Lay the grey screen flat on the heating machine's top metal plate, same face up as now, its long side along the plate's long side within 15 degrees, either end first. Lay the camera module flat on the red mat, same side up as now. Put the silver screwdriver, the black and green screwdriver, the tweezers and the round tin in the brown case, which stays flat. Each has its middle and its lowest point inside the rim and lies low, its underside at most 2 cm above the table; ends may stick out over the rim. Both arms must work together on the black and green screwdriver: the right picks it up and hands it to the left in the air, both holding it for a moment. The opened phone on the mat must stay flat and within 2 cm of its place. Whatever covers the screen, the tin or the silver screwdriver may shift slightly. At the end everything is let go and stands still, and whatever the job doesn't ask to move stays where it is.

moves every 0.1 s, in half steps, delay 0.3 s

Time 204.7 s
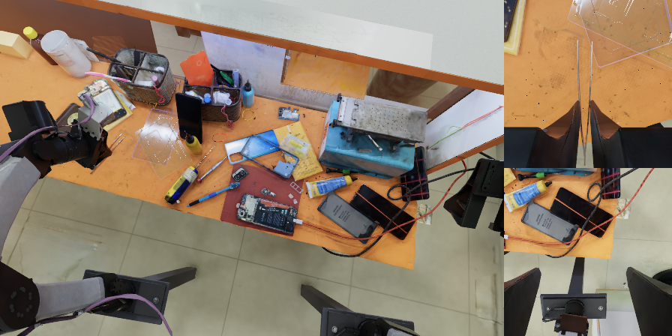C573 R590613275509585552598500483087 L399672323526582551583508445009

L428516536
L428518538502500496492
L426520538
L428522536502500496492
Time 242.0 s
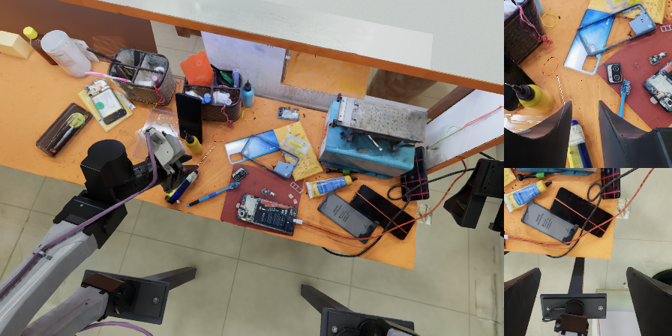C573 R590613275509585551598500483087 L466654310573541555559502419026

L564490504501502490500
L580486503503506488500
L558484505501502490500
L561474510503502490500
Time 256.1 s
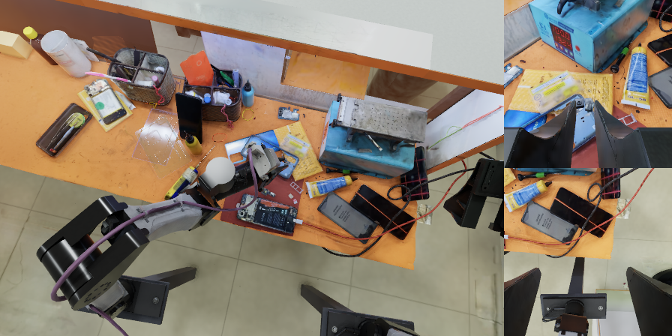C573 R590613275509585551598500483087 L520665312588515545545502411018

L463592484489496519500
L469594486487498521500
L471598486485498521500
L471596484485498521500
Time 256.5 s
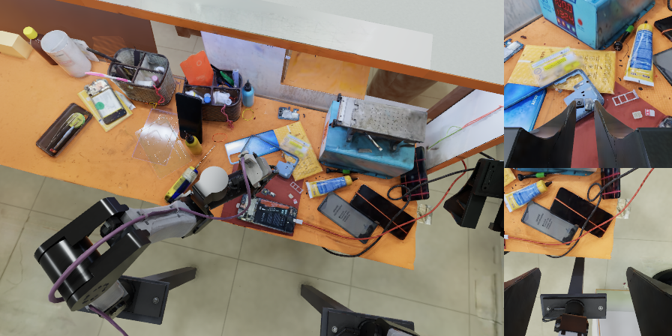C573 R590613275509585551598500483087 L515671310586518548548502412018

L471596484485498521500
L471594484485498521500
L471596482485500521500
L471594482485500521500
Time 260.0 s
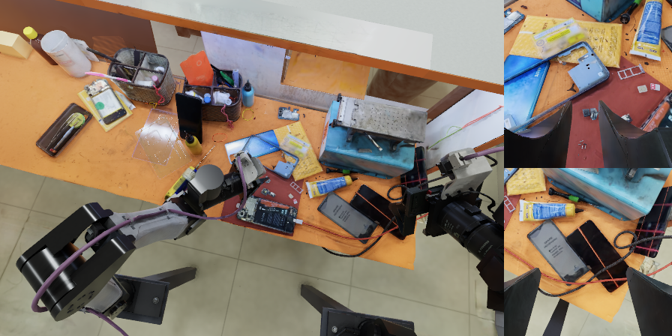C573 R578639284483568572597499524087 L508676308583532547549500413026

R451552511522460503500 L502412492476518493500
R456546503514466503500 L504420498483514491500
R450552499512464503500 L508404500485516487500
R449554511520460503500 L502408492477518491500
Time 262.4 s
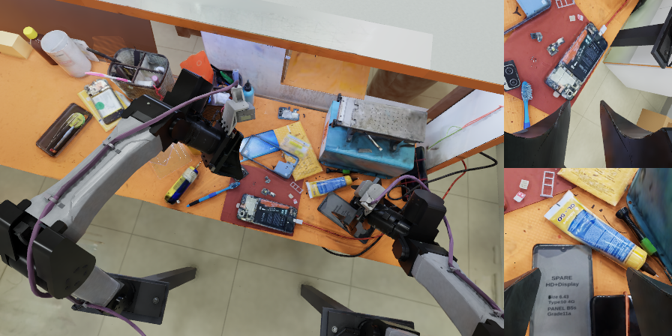C573 R557682291435546561565491576087 L492653300574565483536440429029

R494504494 L512472507505504488500
R496502496 L512474505505504490500
L510476503503502490500
L510476503503502490500
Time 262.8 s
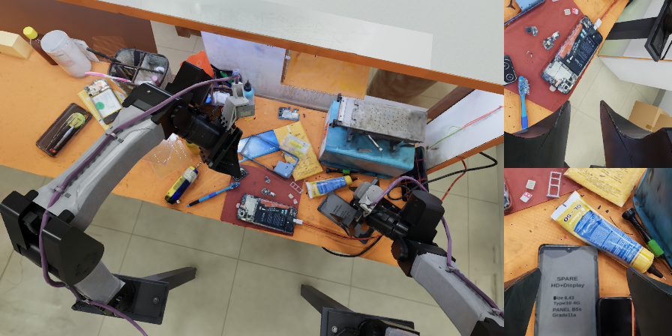C573 R556683290433545559563492577087 L491652300573565478535437430029

L508480504502502492500
L506482504502502494500
L504490502
hold
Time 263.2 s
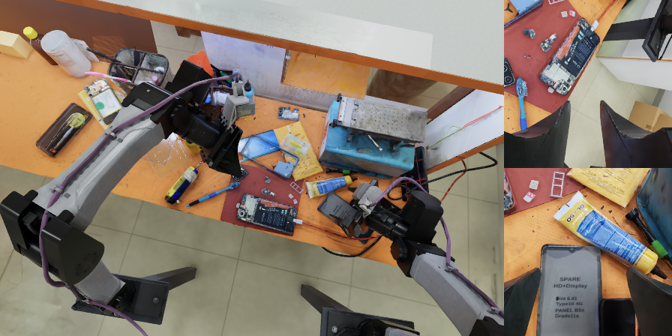C573 R555683289433545559563493578087 L492650300574563478533437430029

L500504498
L498504498
L498504500
L500504500
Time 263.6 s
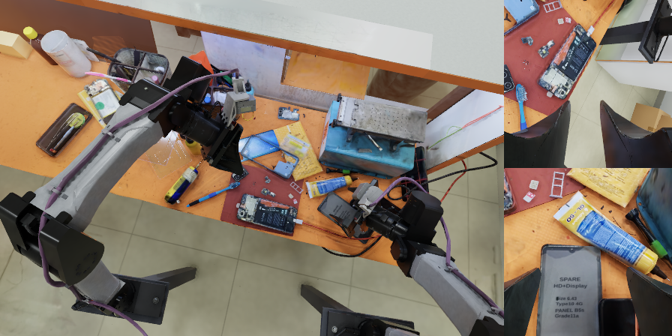C573 R555683289433545559563493578087 L493648301576561478531437429029

hold
hold
hold
hold
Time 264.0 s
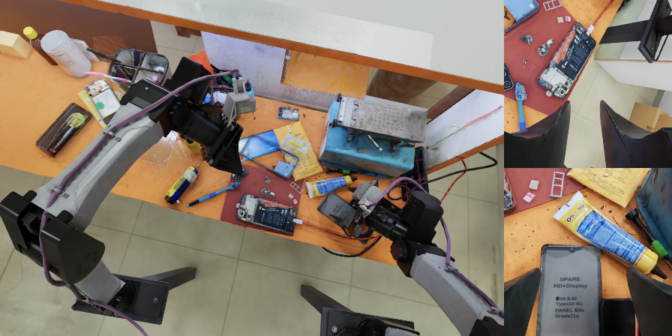C573 R555683289433545559563493578087 L493648300576562477531436429029

R498504498496500500500
R494510494494498500500
R494514492492500502500
R498518492490500503500
R497530488486500503500
R497538484482500503500
R497538484482500503500
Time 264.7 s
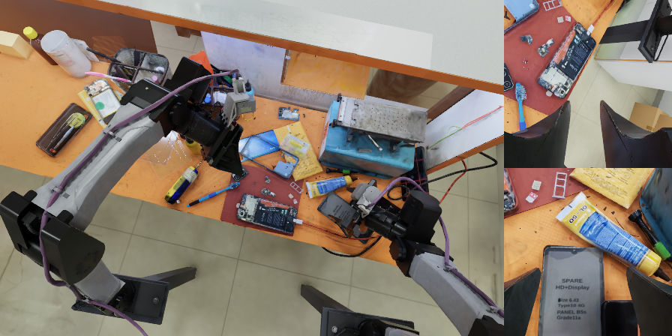C573 R554684289432545558562494578087 L493648300575562477531436429029

R497532486484500503500
R499520490490500503500
R502516494492502500500
R504516494492502498500
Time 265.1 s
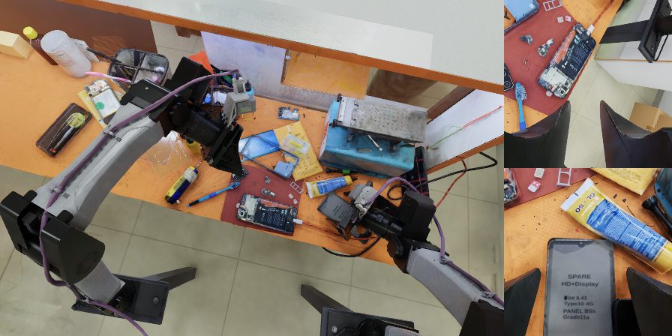C573 R554688287431548554562500578087 L493648300575562477531436429029

R504516494492502498500
R504516494492502498472
R504516494492502498472
R504516494492502498484
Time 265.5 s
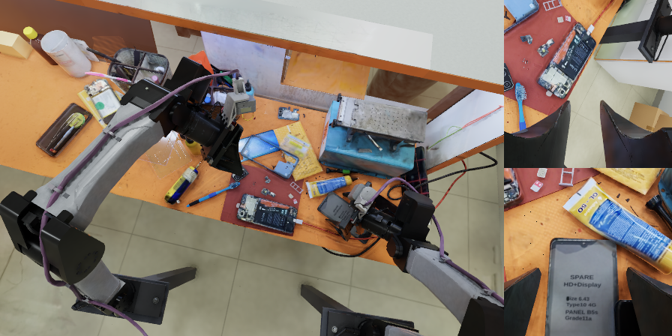C573 R553688287431548554562501579087 L493648300575562477531436429029

R504516494492502498489
R504516496492502498489
R504514496494504498489
R504514494494504498490
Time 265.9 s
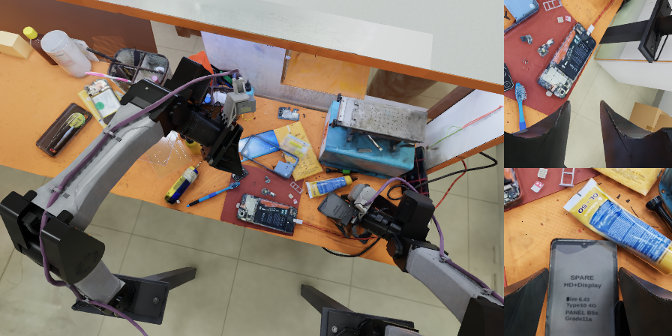C573 R553688287430547554561501579071 L493648300575562477531436429029

R506516492492504498490
R499508486494500498490
R493500480498494498490
R493500482498494498490
R495500484
R501484488507500512490
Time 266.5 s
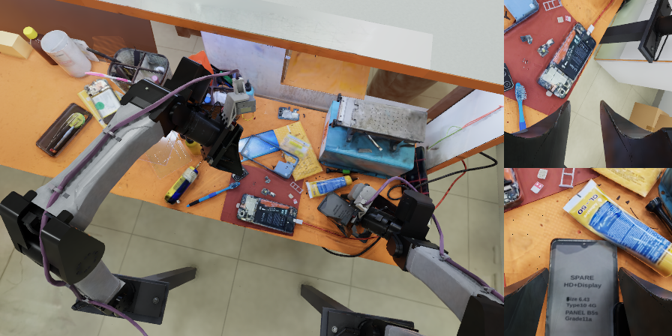C573 R553688287430547553561501580071 L493648300575562477531436429029

R505468490515500523490
R503454486520500535490
R501440490526498540490
R496448492520496531490
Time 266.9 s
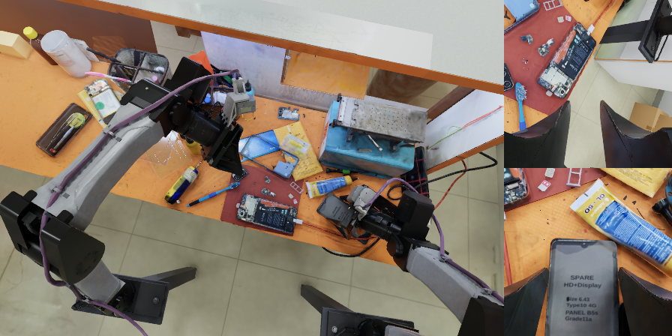C573 R553688286428546552559501581071 L493649300575562478531436430029

R491464489509494521490
R468474508505494514490
R450476527507494510490
R434482534498496508490
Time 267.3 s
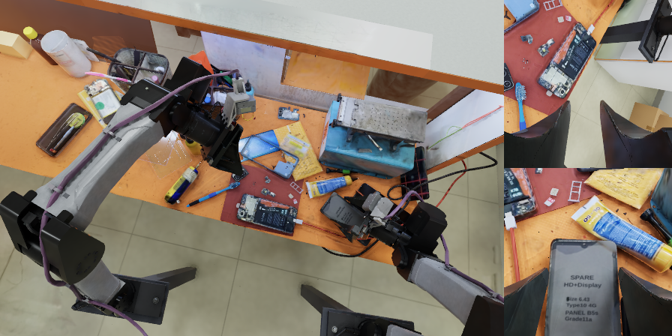C573 R554684285424530557560502580071 L493649300575562478531436430029

R432490534490502509490
R444468541488506501490
R453446547486508493490
R475402554491508479490
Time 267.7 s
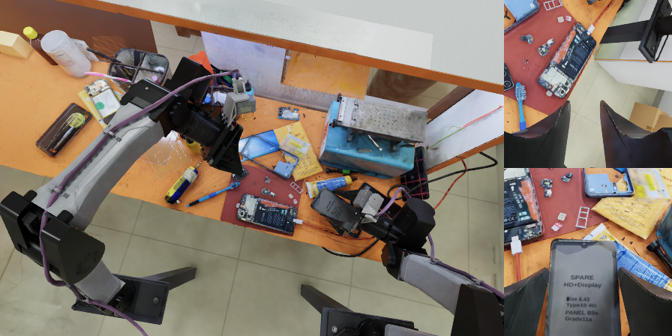C573 R545681289420525555556499583071 L493649300575562478531436430029

R494362560502506468490
R505378558518506473490
R509414554531504482490
R510456529521502491490
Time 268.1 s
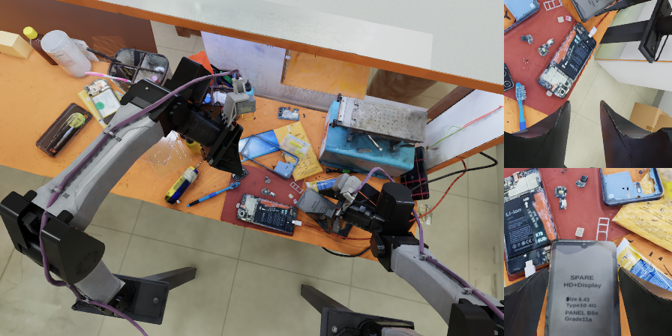C573 R537679289422541547557517581071 L493649300575562478531436430029

R505470516514500495490
R501464518516498499490
R501462518516498499490
R499462518516498499490
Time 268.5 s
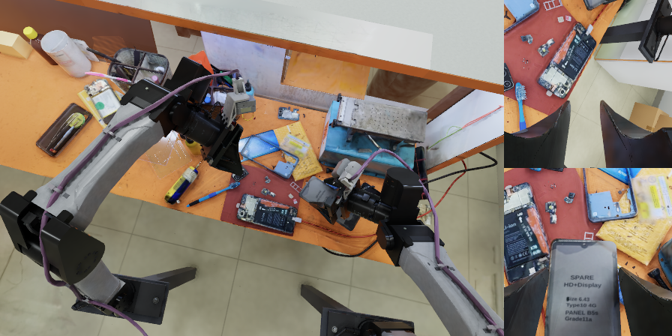C573 R538671294426546550559508580071 L493649300575562478531436430029

R499468514512500501490
R500482508506500502490
R500494502
hold
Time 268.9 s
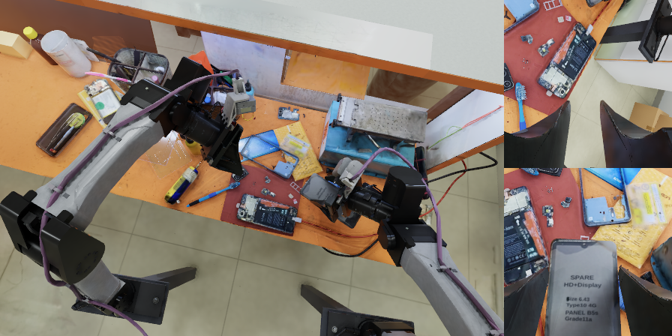C573 R538668295427544551559504581071 L493649300575562478531436430029

hold
R527462510504492500490
R555428519508482498490
R574398532518474495490
R574390536528466496490
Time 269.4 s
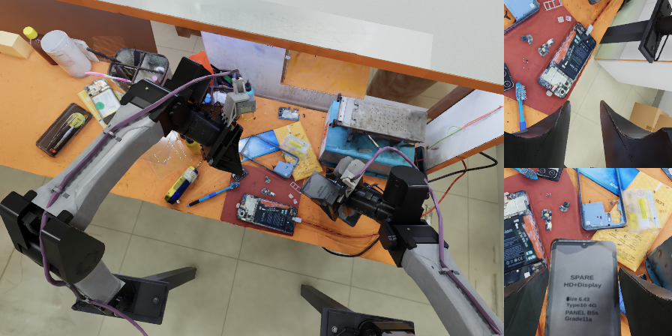C573 R538666296426544551559504581071 L493649300575562478531436430029

R567406542528462496490
R565422550526462496490
R552446569526470496490
R543468582526476498490
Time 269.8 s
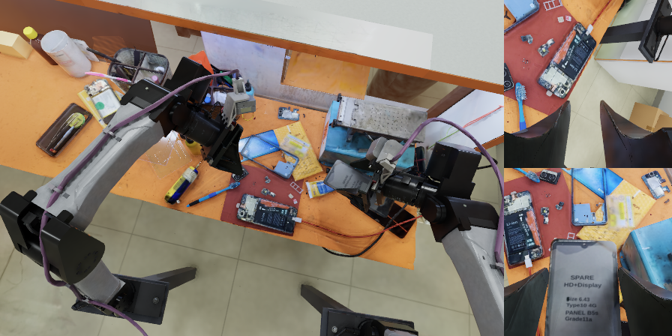C573 R550649299423546545552503585071 L493649300575562478531436430029

R528490564516482499490
R520508567508488502490
R519516575504492504490
R511520555498496506490
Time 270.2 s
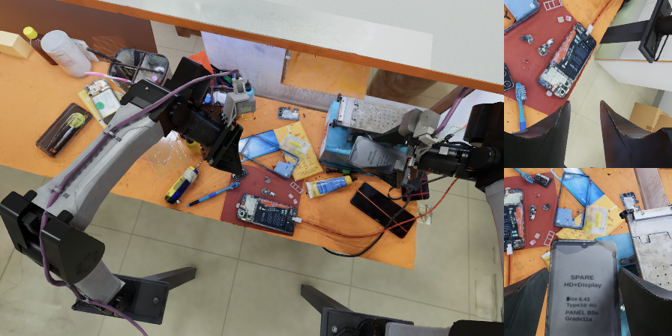C573 R559637309419544538540493591071 L493649300575562478531436430029

R509526554492498506490
R509524554490498507490
R509524556492500506490
R507536546490500507490
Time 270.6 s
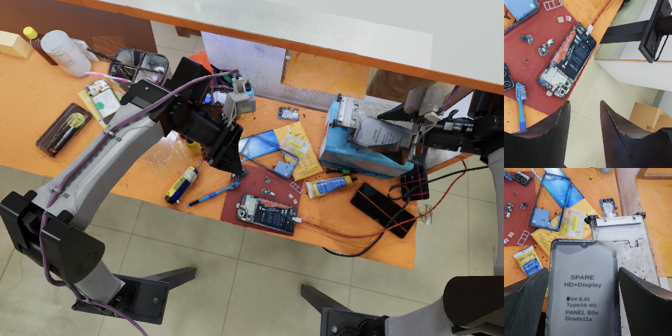C573 R562636321418543538536487592071 L493649300575562478531436430029

R504538536488500507490
R504538530488500507490
R501540524486500507490
R499538512487500509490
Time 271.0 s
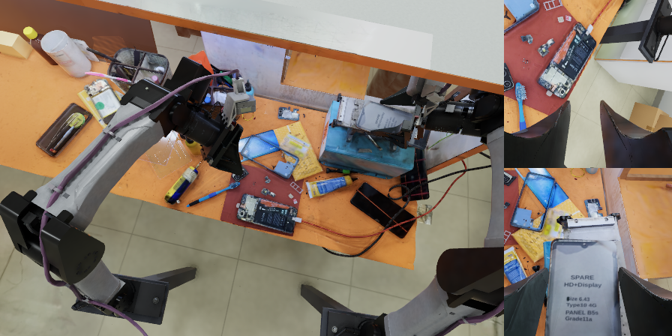C573 R565636330418543539536485592071 L493649300575562478531436430029

R498538508487500509490
R498538508487500509490
R499540512486500507490
R497544510486500507490
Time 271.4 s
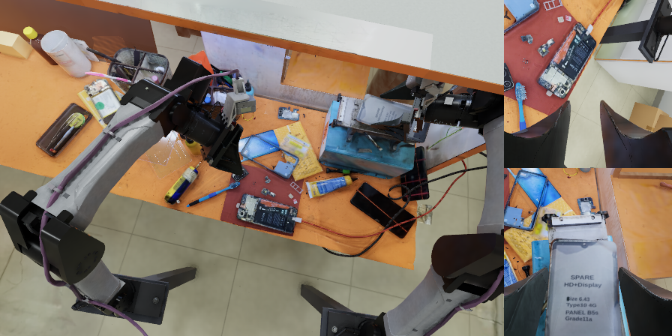C573 R566637334418543539536485592071 L493649300575562478531436430029

R497546510487500509490
R496542506486500507490
R496538506486500507490
R496532502488500507490
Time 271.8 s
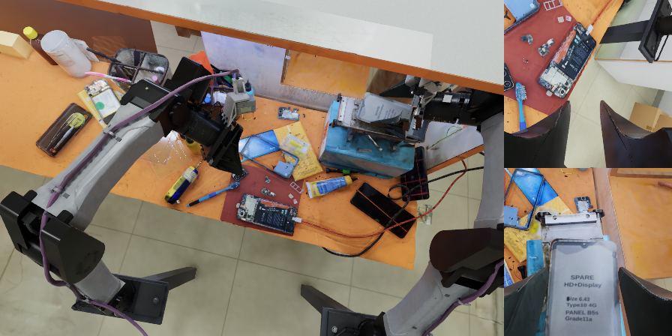C573 R566638336418543539536485592071 L493649300575562478531436430029

R494532500486500507490
R494532498486500507490
R494532498486500507490
R494530496488500507490
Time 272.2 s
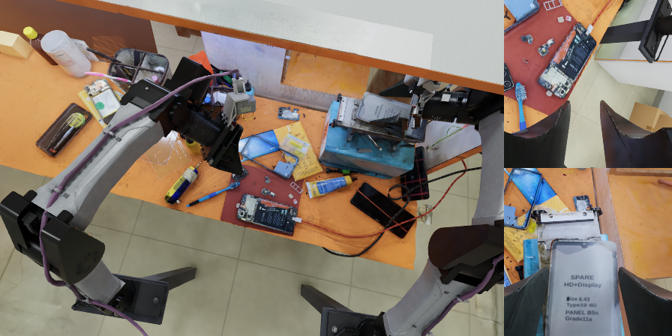C573 R566639337418543539536485592071 L493649300575562478531436430029

R494518496492500506490
R496508496494500504490
R496508496
R498508498
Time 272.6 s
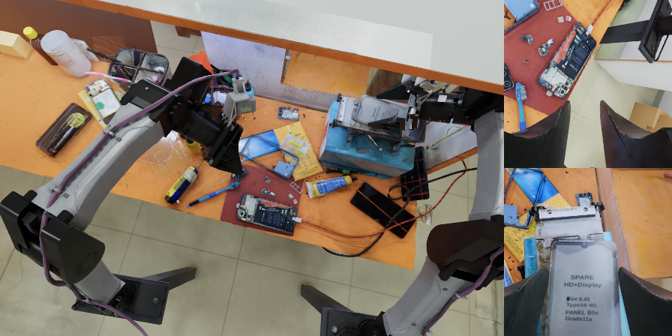C573 R566642337418543538537489592071 L493649300575562478531436430029

R498506498
R498506498
R498504498
hold
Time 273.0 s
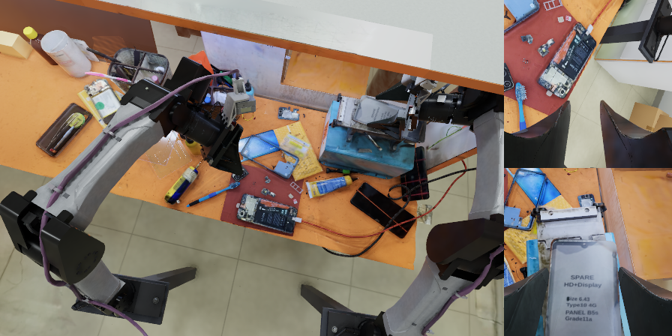C573 R566643337417542537537491592071 L493649300575562478531436430029

hold
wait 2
R502500500502500500515
R502500500502500500515
R502500500502500498511
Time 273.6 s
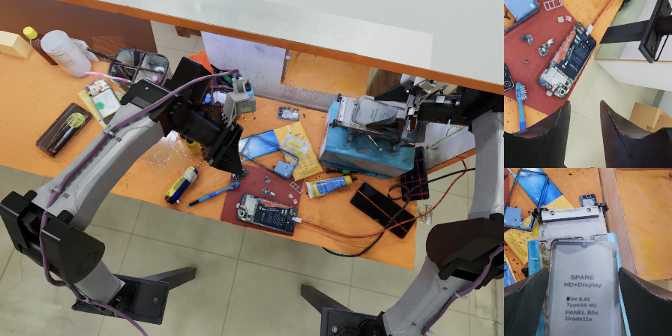C573 R566643337417542537537492593071 L493649300575562478531436430029

R504500502
R504500502
R504500502
R504500502
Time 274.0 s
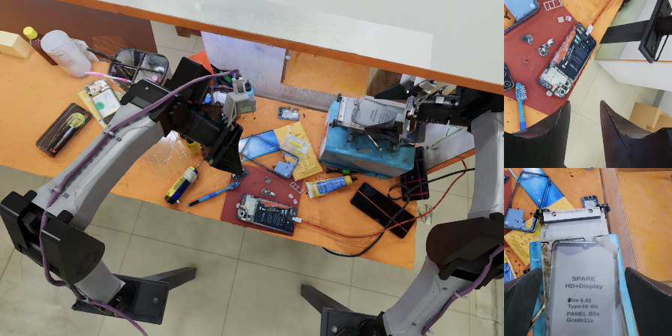C573 R565643336416541536537493593084 L493649300575562478531436430029

hold
R502482498506500496500
R502464496510500493500
R502464496510500493500
R502464496510500495500
R502464496510500497500
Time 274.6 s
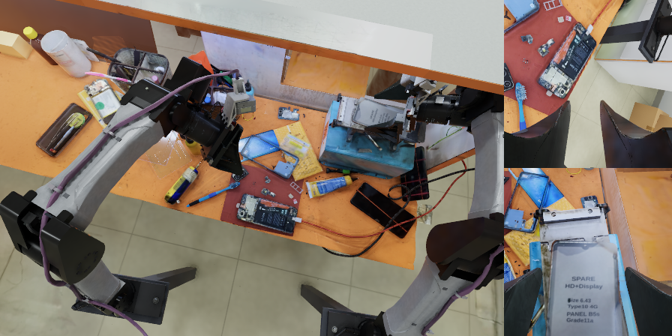C573 R565643336416541536537493593084 L493649300575562478531436430029

R500464496510500497500
R500466496510500499500
R500466496508498500500
R498470496506498502500
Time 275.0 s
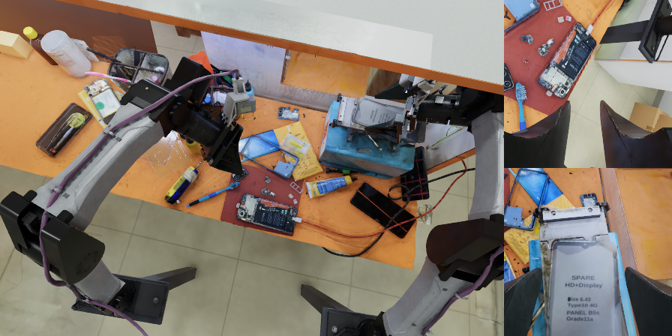C573 R565643336417543537537492593084 L493649300575562478531436430029

R500476500
R500484500
R498486500
R498488498
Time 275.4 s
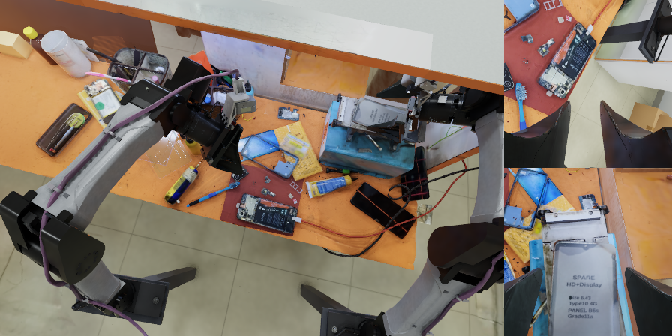C573 R565641336418543537536489593084 L493649300575562478531436430029

R498490500
R498494500
hold
R500504500
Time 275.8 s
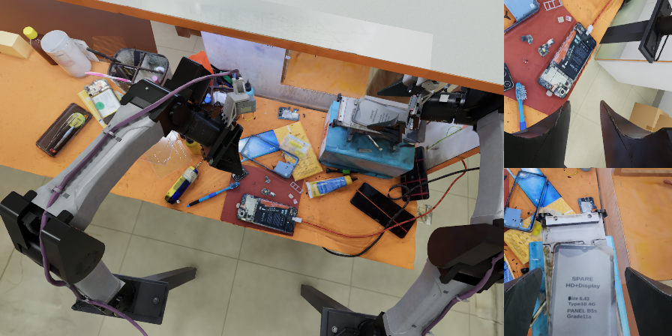C573 R565639336417542538536488593084 L493649300575562478531436430029

R500504500
R500504500
R500504500
R500504500
R500504500
R500504500
R500504500
R497504486
R494504470
R495500458
R497492456
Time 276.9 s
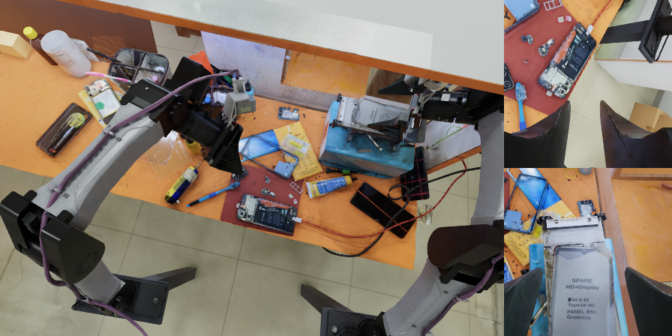C573 R565639336417541538536488593084 L493649300575562478531436430029

R491490444506502494500
R486494431507504490500
R488496439503506490500
R488498435501506486489
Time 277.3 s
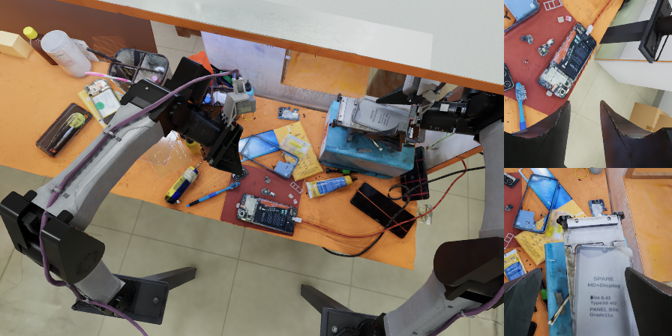C573 R563639329417541537536489593084 L493649301575562478531436430029

R490508428499508484489
R490516438495508486493
R487524445495508476494
R483542445494506466495
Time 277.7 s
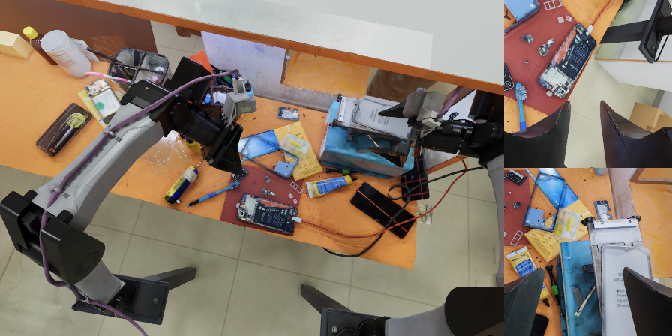C573 R561635318420543541536481591077 L493649301575562478531436430029

R483564455491506456493
R490574475491506450495
R502584494489508449487
R506592502485508447489
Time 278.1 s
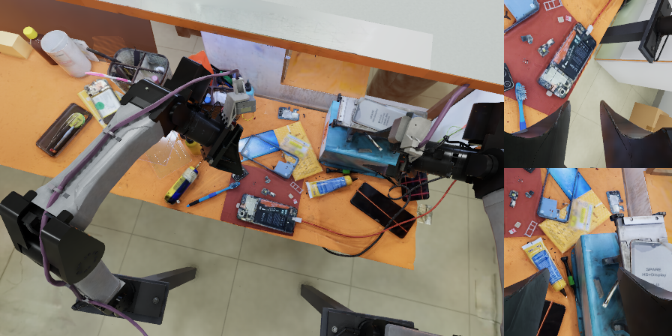C573 R557636308426551543535475590068 L493649301575562478531436430029

R510590503487508445483
R510592507487508445488
R512600505485510445483
R512606507483510443489
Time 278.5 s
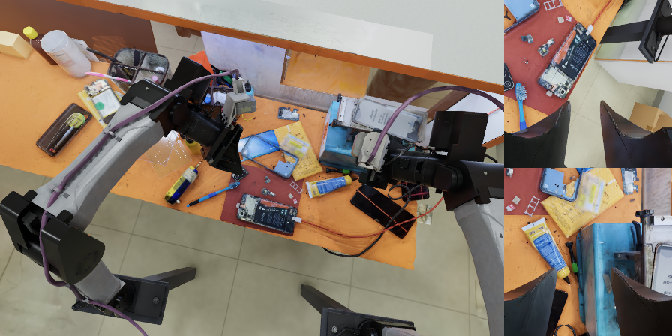C573 R553645306439568541527469591052 L493649301575562478531436430029

R514608505483510443486
R516604505485510443491
R516606505487510443495
R516604505487510443500
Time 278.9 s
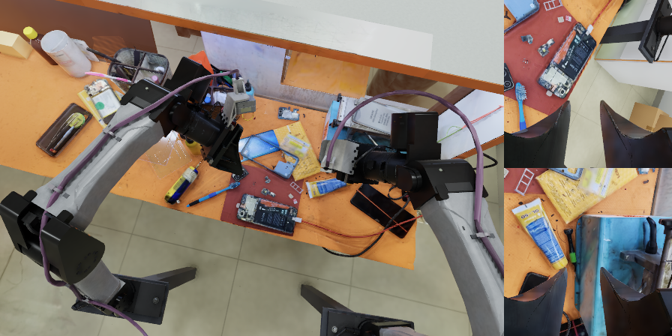C573 R551654308458582538518466592031 L493649301575562478531436429029

R520586501487510455500
R524578501490510467500
R522566505493508476500
R516568503491506483500
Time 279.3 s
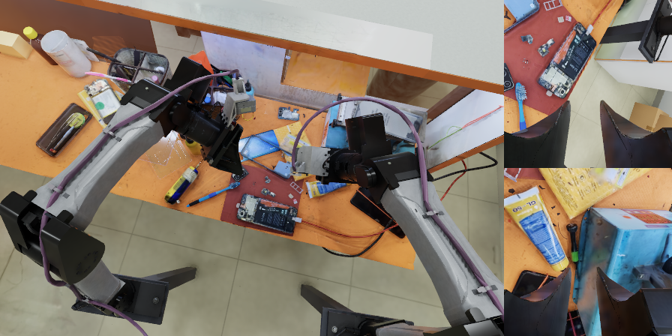C573 R549666309479592534509467594025 L493649301575562478531436429029

R512568499489506485500
R510562497489504487500
R510556495491504489500
R508552498493504490500
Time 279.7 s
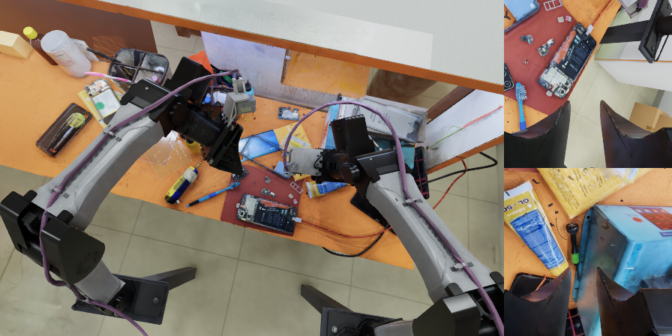C573 R550673311488594533508468594025 L493649301575562478531436429029

R508550496493504490500
R508554492489504489500
R508554492489504489500
R508548492491504490500
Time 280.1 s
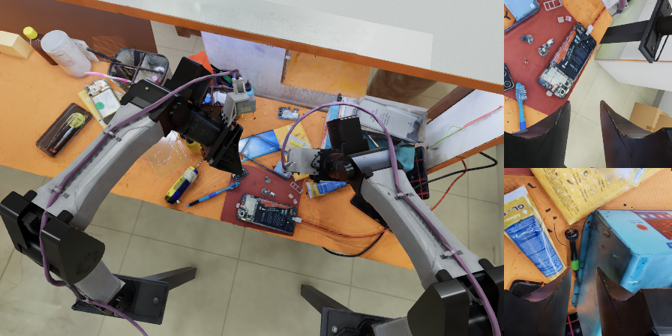C573 R550676312489594532508468594025 L493649301575562478531436429029

R508536494493504490500
R508532494496504492500
R508532494496504492500
R508532494494504492500
